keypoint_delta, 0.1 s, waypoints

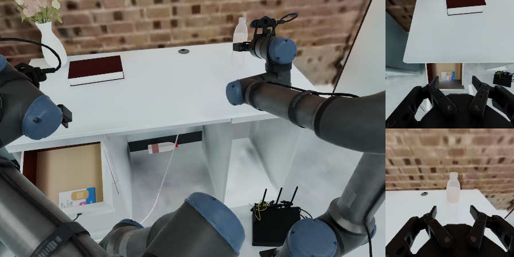R 217 463 1027, -17 35 92, 98 0 18, 88. L -407 502 573, -9 88 46, 98 0 19, 87. Camera 603, 0 66 75, 100 0 0

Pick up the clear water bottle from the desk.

R488539606499499500499499500
